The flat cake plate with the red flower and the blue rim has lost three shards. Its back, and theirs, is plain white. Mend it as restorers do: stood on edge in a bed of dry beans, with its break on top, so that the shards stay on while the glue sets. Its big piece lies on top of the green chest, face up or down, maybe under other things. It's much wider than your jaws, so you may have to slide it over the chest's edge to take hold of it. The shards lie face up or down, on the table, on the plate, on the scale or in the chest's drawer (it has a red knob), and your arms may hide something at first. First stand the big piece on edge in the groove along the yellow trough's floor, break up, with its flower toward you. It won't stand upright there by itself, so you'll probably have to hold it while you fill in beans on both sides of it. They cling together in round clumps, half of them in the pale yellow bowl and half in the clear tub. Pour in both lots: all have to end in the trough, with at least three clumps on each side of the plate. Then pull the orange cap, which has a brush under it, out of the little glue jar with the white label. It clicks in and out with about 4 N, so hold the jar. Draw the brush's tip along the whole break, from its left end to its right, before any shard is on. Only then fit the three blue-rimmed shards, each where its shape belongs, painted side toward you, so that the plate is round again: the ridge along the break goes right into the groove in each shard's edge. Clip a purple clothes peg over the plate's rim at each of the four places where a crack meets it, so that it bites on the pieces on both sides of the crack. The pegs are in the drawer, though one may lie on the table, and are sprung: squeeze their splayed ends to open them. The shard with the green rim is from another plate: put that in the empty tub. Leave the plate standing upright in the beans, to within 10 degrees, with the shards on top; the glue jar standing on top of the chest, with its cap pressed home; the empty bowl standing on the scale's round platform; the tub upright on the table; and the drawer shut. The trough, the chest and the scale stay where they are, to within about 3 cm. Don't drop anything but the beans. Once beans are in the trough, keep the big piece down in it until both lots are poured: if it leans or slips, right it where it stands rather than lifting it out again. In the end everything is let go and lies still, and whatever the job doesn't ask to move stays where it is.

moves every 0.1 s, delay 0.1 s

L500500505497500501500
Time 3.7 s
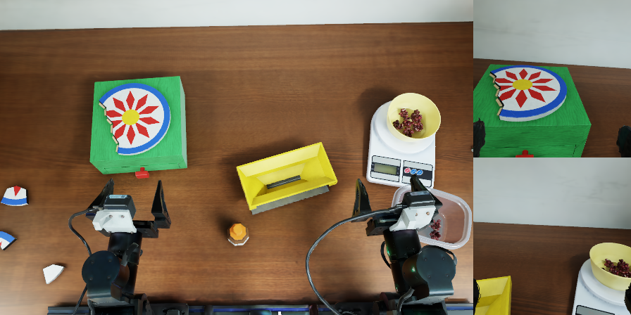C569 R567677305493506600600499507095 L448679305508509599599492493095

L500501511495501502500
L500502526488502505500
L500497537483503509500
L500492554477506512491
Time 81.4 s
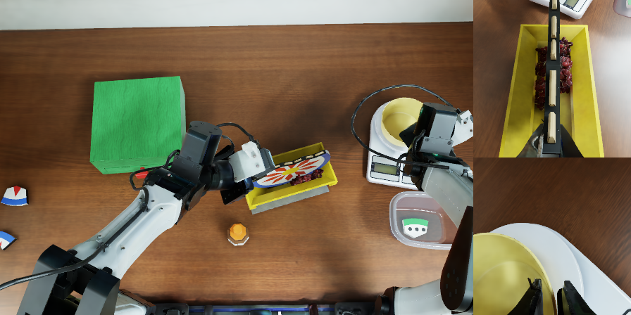C569 R606705340547569555556524421009 L510694314576561520527499404009

R502501499
R500501499
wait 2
R500501499500500500535 L499501500500500501491
R500501499500500500535 L498501499499500502491
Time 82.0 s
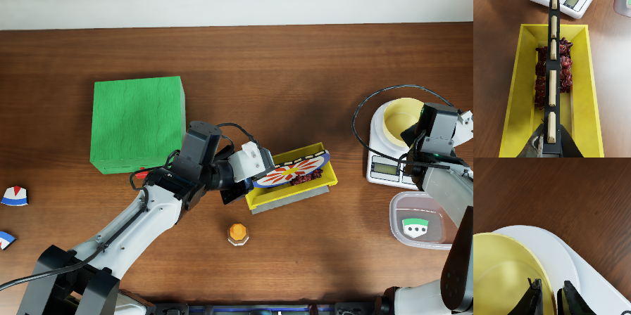C569 R607705339548569554555524420014 L510694314576561520527499404009

R499500500500500500521 L497501500
R499499502 L497502500499500503491
R499499502 L499502500
R499499502
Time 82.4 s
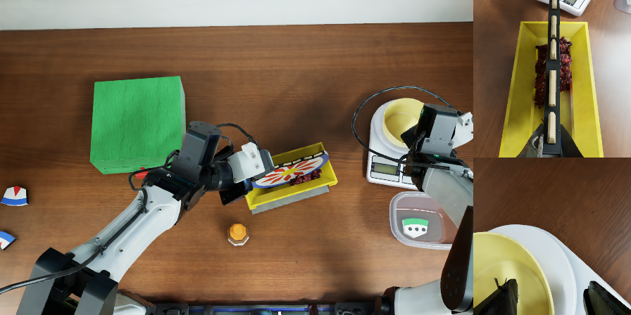C569 R607706339549569553555523420042 L509694313575563520526500404009

R499494501 L500502501499500501525
R499489499 L500502501499500501525
R499477496 L502499502500501499517
R500462494 L507494500500503496500
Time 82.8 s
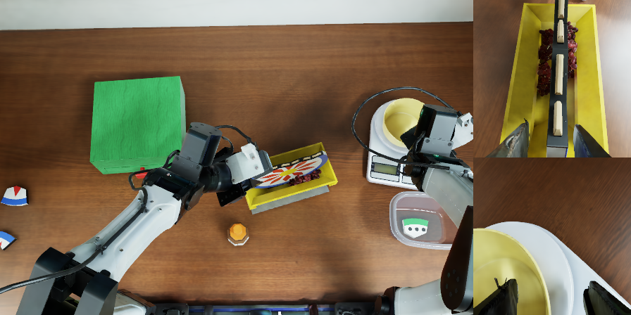C569 R607707337548571551555521419042 L507697313571567521529500404033

R501454500506500499500 L507493499500503496500
R502454506508500499500 L507492499500503495500
R502467508507499499500 L503489499501503495500
R502476507505499499500 L499486498501502496500
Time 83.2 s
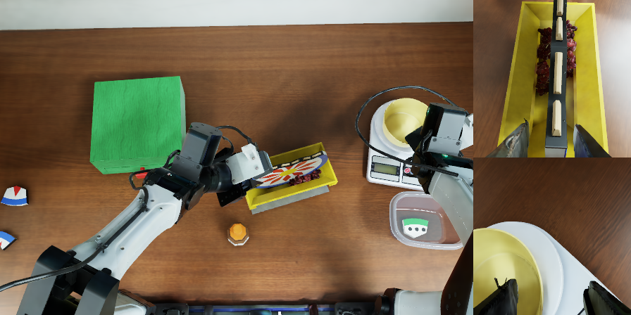C569 R607700334549571550555520419042 L507697313571567520528499404033

R501479507505499499500 L489480496501502498500
R500480507505499499500 L479472495
R501480507505499499500 L477472487504503500505
R501480507505499499500 L480478479505506503505
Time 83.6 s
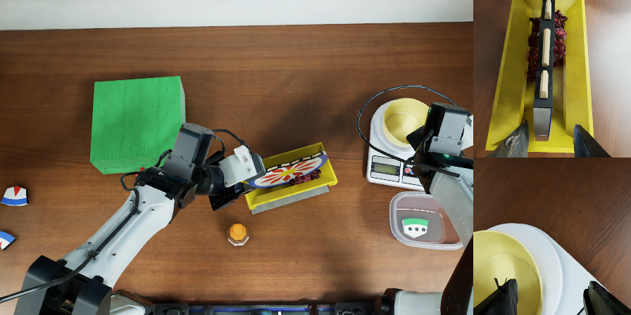C569 R607699334549571551554521419042 L502695309571569516528494404034

R500482507504499500500 L487487480505506503500
R500488504 L488498477504507506508
R500496502 L486508471501508509508
L484514468500508511500
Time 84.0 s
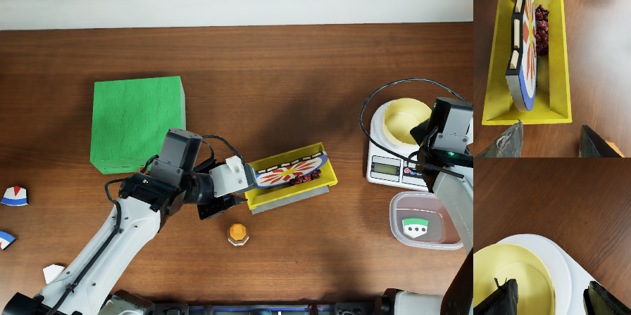C569 R607694336549569554555524420042 L498692302569572512521496402043

L487513475501506509500
L489512478501506508506
L490511479501506508506
L491511480500505507500
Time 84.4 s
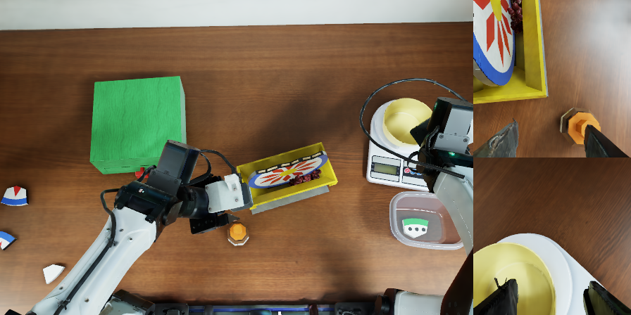C569 R607694336548569554555524420042 L494695295563577507515496401049

L492510483501504506500
L492509485500504506500
L493508485500503505500
L493507487500503505500
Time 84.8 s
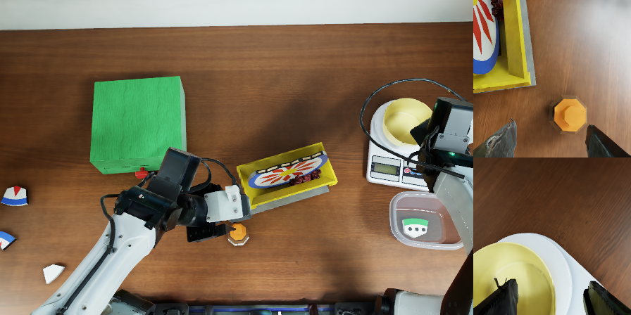C569 R607694336548569554555524420042 L493696291560580504511497401051

L493507486500503505500
L493508487500503505500
L494507489500502504500
L495506491500501503500
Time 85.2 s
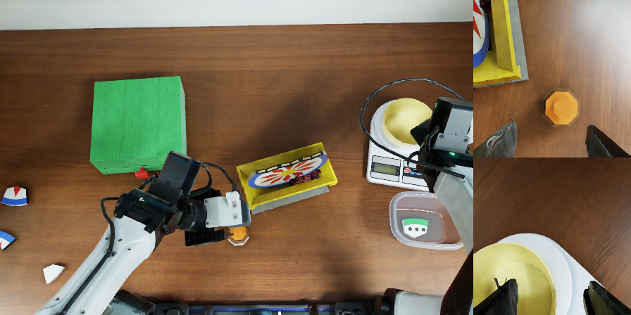C569 R607694336548569554555524420042 L492697288557582502508497400051

L496505492
L496504492
L497504493
L497504493
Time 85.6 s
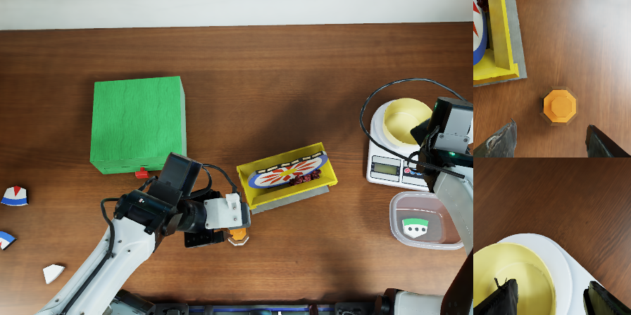C569 R607694336548569554555524420042 L491698288557582502508497400051

L497504495
L498503497
L499501499
hold
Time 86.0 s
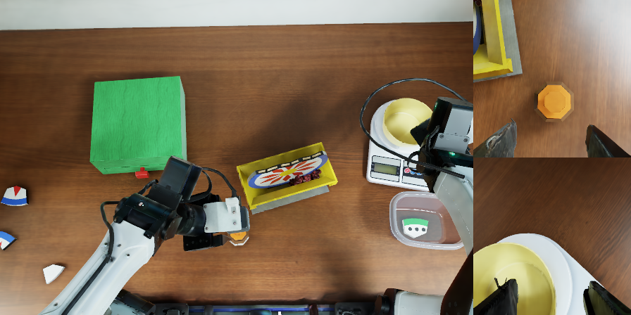C569 R607694336548569554555524420042 L491699287556583502508497400051

hold
hold
L503504499
L506509499
L509514500
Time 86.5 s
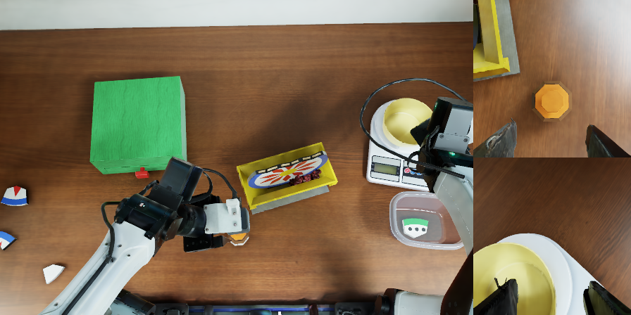C569 R607694336548569554555524420042 L491699286555583501507497400051

L510515502
L508515501
L506514501497498501500
L505512502498498501500
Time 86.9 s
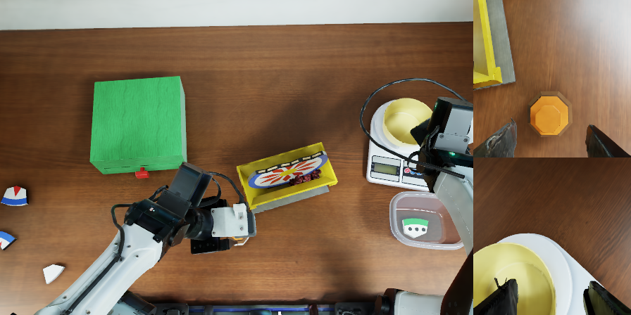C569 R607694336548569554555524420042 L494703286556583502505499400051

L505512503
L505511502
L504509502498498500500
L503509502
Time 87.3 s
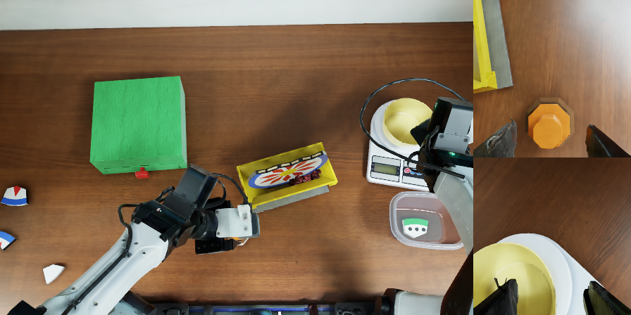C569 R607694336548569554555524420042 L496706286556583502505499400051

L504509502
L503508501
L502506501
L501504502
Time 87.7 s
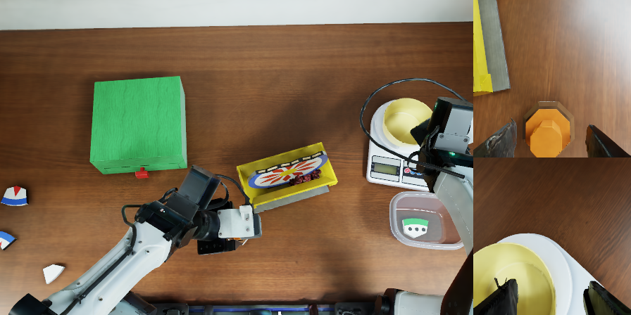C569 R607694336548569554555524420042 L496708286556583501505498400051

L501503503
L501503502
L501503503
L501502502
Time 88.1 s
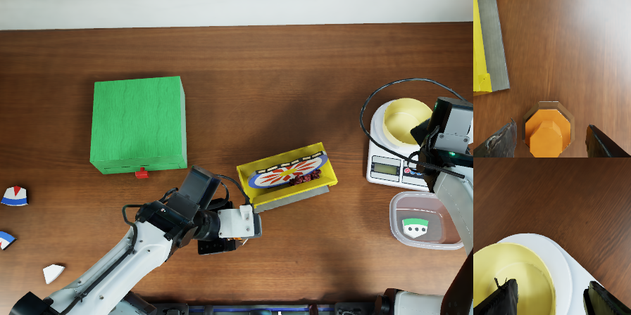C569 R607694336548569554555524420042 L497708286556583501506498400051

hold
hold
hold
R496500498499497500500 L500500501500500500460
